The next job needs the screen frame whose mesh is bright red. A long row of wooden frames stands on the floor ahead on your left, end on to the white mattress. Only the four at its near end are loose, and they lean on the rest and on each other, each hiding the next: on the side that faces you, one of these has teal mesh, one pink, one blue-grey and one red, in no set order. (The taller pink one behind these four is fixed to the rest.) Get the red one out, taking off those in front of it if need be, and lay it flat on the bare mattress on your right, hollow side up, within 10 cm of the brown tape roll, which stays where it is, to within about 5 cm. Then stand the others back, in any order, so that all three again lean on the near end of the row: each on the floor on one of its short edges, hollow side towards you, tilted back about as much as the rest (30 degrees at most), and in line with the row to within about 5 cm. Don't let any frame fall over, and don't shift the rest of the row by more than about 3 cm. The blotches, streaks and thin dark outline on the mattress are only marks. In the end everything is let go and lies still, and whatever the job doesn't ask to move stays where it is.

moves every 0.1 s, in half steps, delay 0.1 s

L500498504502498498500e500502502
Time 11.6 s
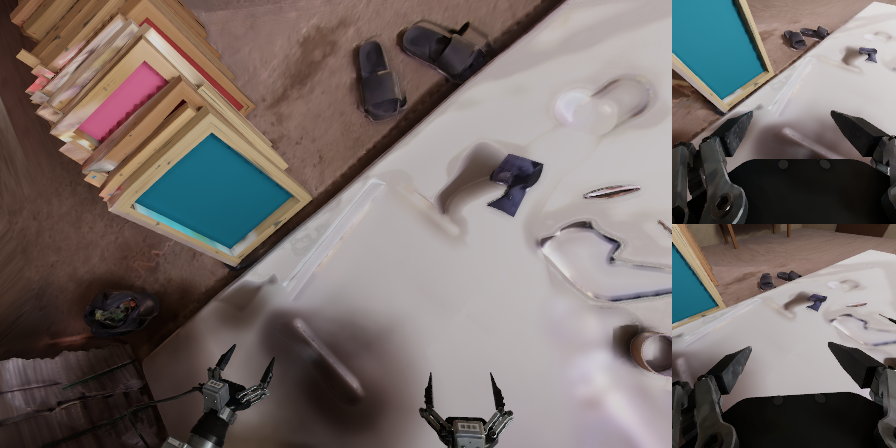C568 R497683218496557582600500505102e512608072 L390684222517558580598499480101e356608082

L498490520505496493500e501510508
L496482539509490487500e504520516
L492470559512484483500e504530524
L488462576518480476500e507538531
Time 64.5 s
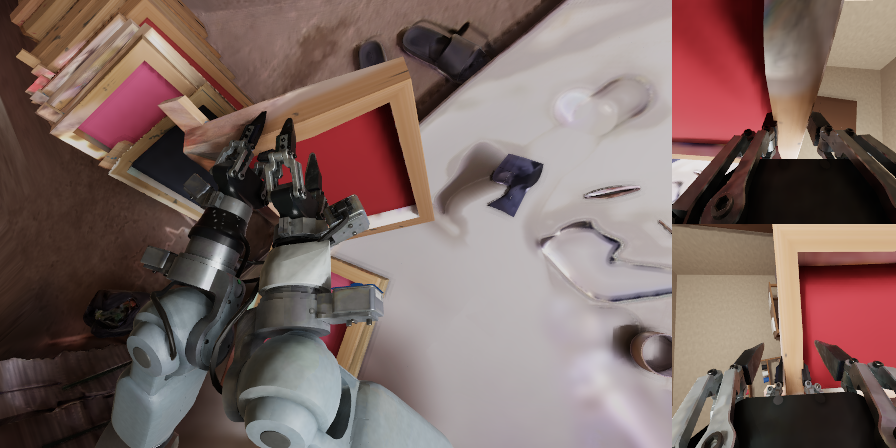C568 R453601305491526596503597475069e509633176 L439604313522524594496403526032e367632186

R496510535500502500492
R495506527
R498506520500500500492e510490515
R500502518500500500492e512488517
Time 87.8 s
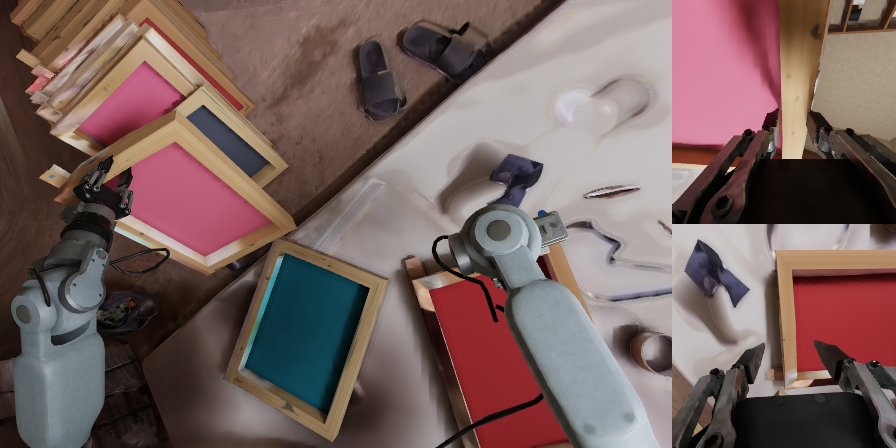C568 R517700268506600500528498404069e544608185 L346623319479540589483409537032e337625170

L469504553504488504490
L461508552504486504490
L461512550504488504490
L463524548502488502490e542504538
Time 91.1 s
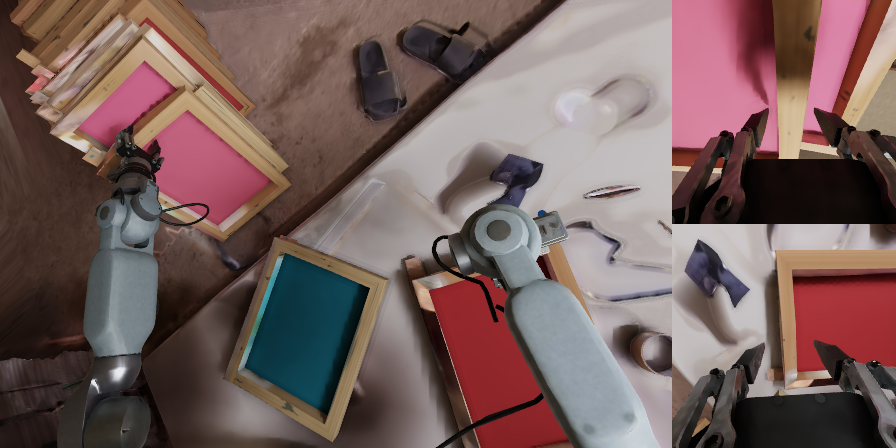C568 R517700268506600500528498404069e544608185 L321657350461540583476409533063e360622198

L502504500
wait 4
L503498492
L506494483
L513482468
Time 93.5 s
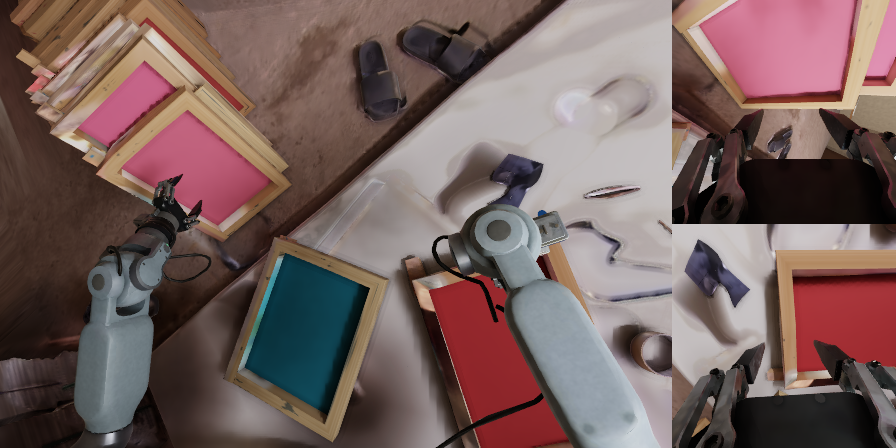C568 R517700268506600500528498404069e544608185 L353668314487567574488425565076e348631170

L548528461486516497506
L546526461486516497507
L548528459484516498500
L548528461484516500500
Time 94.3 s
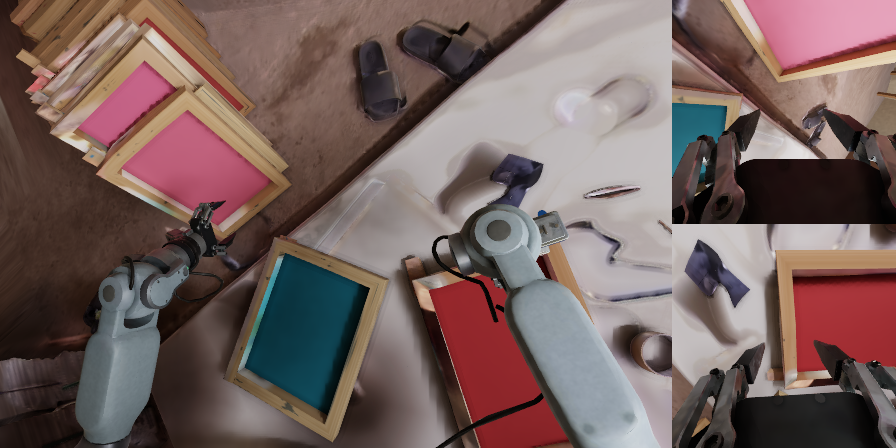C568 R517700268506600500528498404069e544608185 L374682296506583555504444583085e345631167

L548526463486516497506
L546526463486516497506
L548528461486516497500
L548530463486516497500
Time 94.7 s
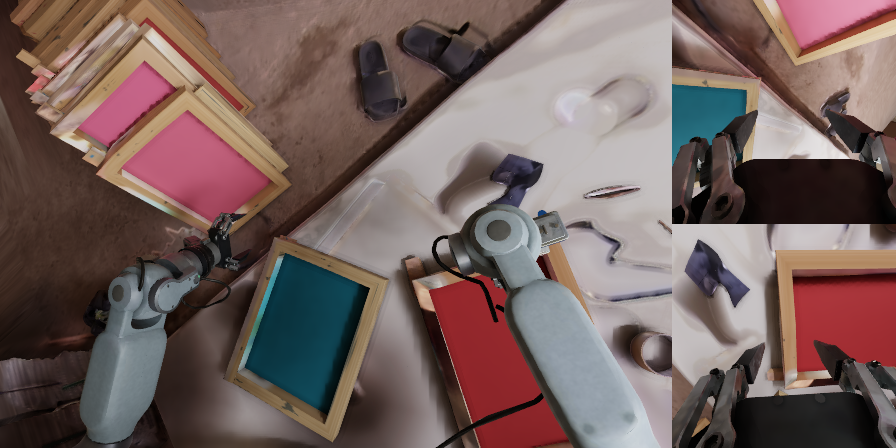C568 R517700268506600500528498404069e544608185 L382687288512588546512453587091e346631168

L550532461484516498500
L548530461484516498500
L550528461484516498500
L546528463486514497506
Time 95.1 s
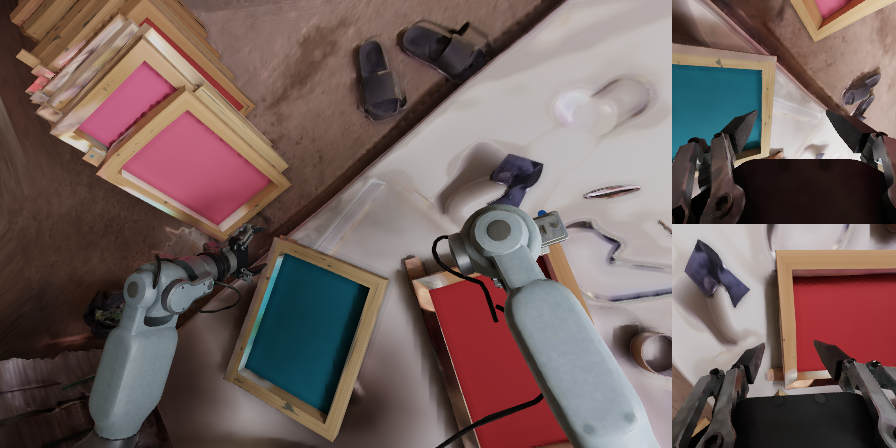C568 R517700268506600500528498404069e544608185 L393694279519593532524464590092e347631170

L541524470488512497506
L530518477490510499505e490488517
L524514481492508499500e484486520
L517512486494506501500
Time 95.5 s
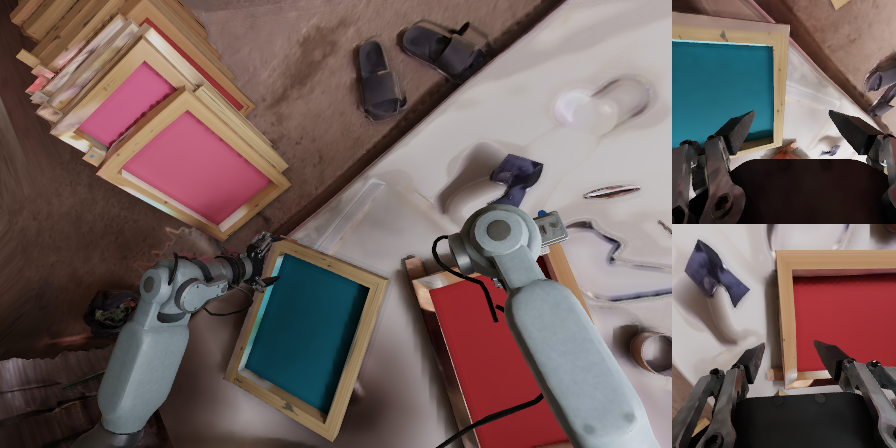C568 R517700268506600500528498404069e544608185 L400698273522595523530471591098e348630173

L517512486494506501500
L517510488496506498500
L515508490496504498500e487488511
L511506493e483486514
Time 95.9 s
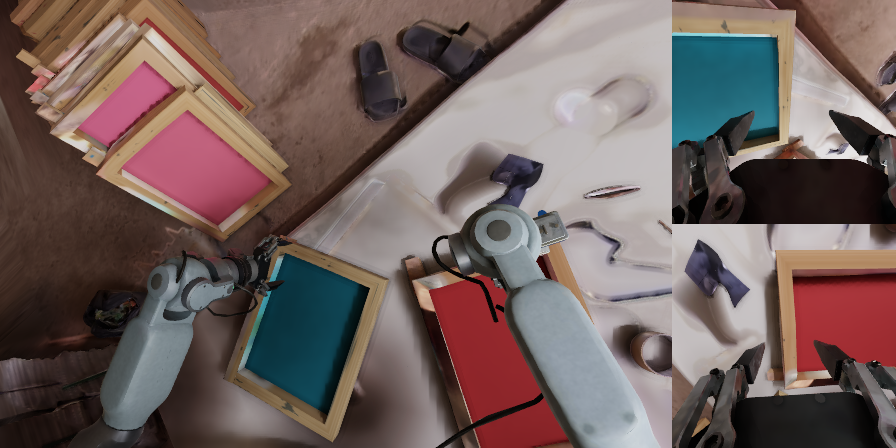C568 R517700268506600500528498404069e544608185 L403700270524595518533474591098e347629174

L506504495498504500500
L509504493
L509506493496502500500
L508504495e493492511
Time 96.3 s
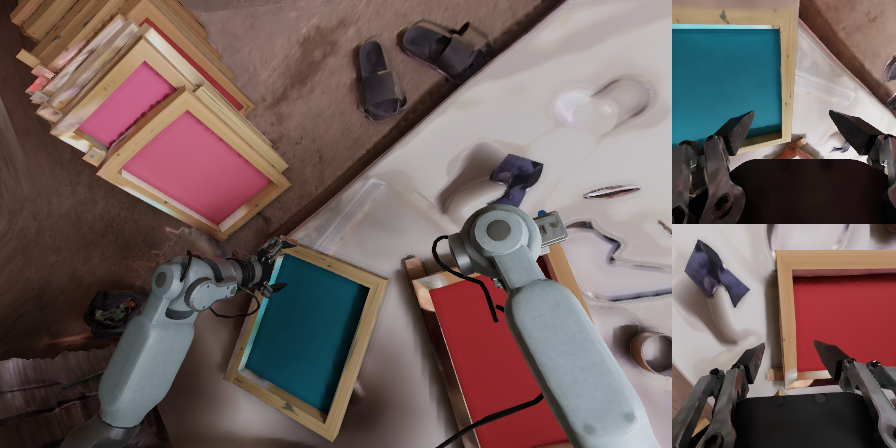C568 R517700268506600500528498404069e544608185 L404701269524596517535476591098e345628176

L506500501e491490509
L496500504
hold
hold
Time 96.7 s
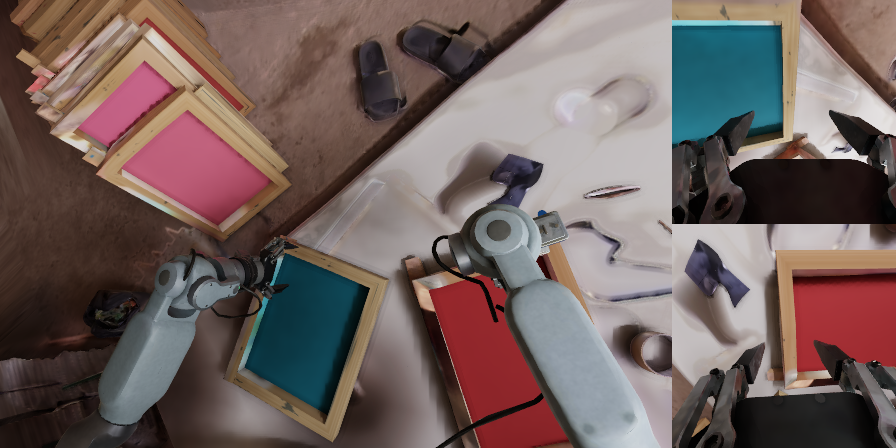C568 R517700268506600500528498404069e544608185 L405701269524596515535477591098e345627178

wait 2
L504508502
L508516503498500500500
L519534504494502503490
L525548507492502503490e528498533
L527558505490500503484e532498537
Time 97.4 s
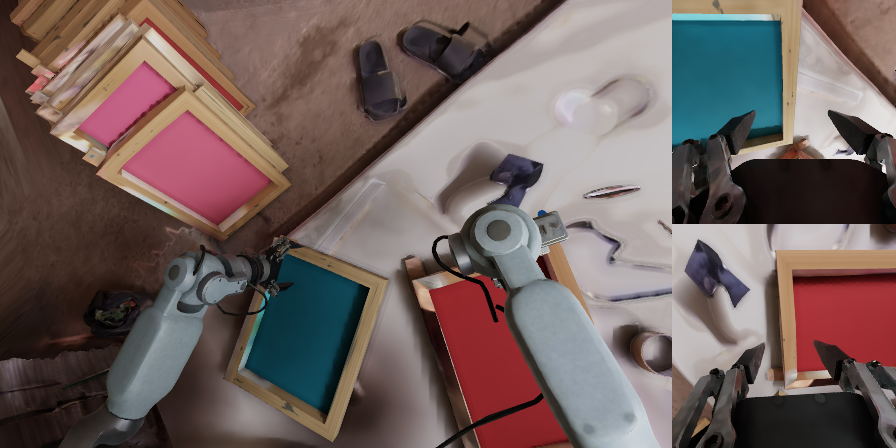C568 R517700268506600500528498404069e544608185 L408706270523596513536479591093e348627180

L523560506490500505489
L525560505492500505483
L521558506494500503488
L510538503496500502493
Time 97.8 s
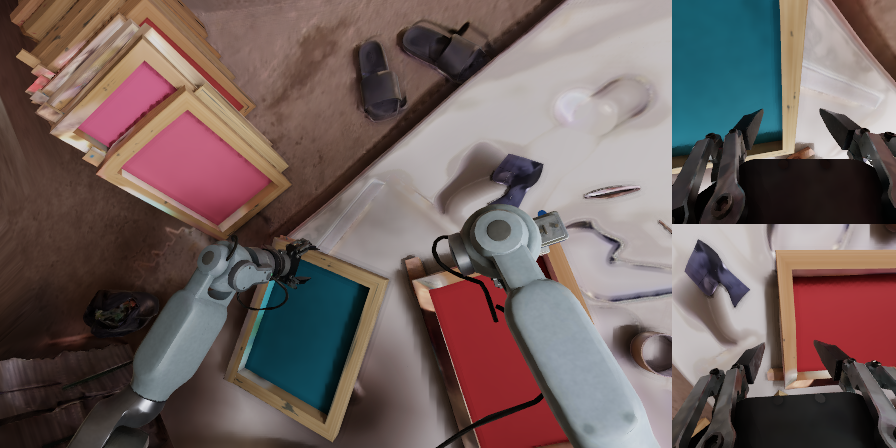C568 R517700268506600500528498404069e544608185 L414719271521598507536485592072e356628187

L504532502496500502489
L508532503498500500490
L510534501498500500493
L506528499
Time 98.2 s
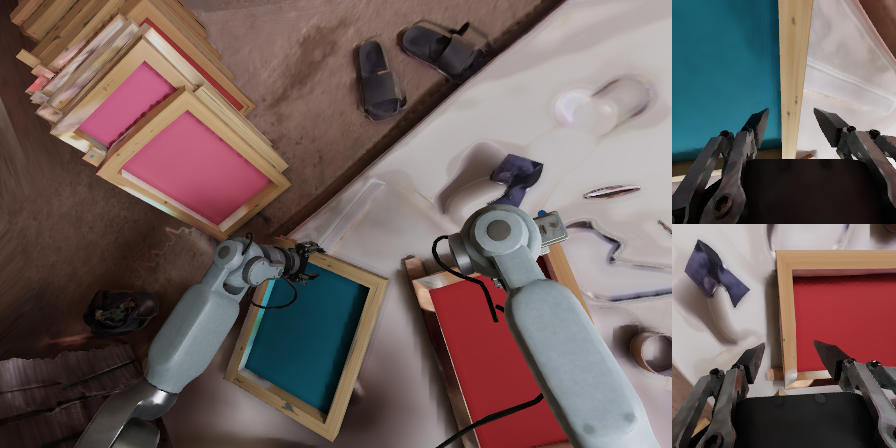C568 R517700268506600500528498404069e544608185 L415725272520598506536487592061e361628189

L504522502500500502493
L504518500500500500493
L506514499500502500495e501494510
L504514500e501494510
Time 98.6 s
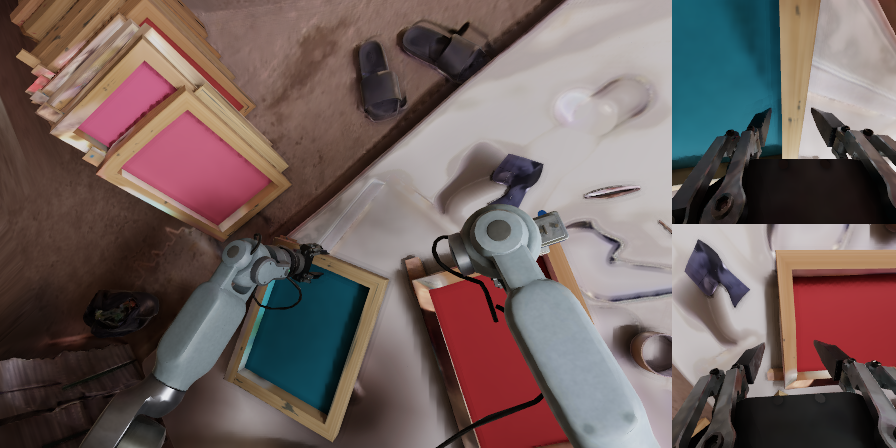C568 R517700268506600500528498404069e544608185 L416729272520598506536487592055e363628190

L500514502
L502516500
L506510499
L502504500
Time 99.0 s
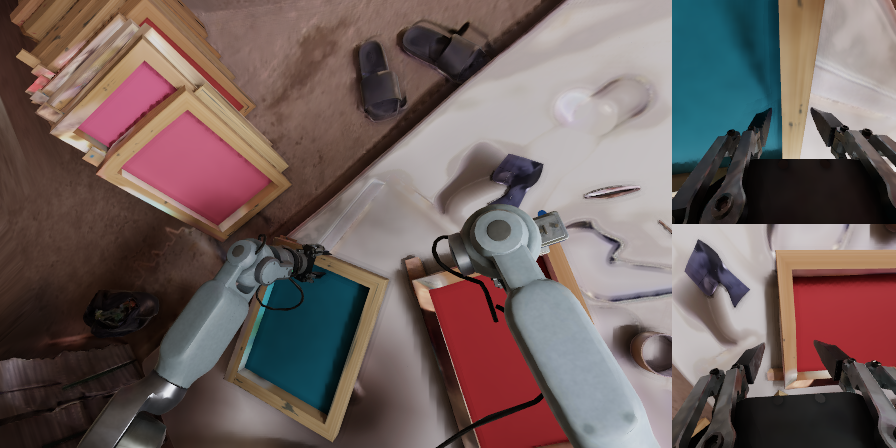C568 R517700268506600500528498404069e544608185 L416732272520598506536487592054e363628191

hold
hold
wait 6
L502500500500500500460
L500500500500500500460
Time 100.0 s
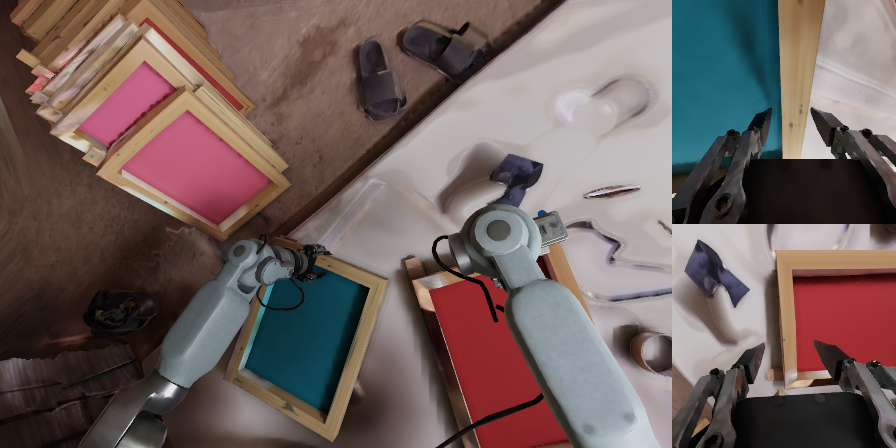C568 R517700268506600500528498404069e544608185 L416732272520598506537487592043e364628191

L500500500500498500460
L498500498500498500468
L498500498500500500468
L500500500500500500468
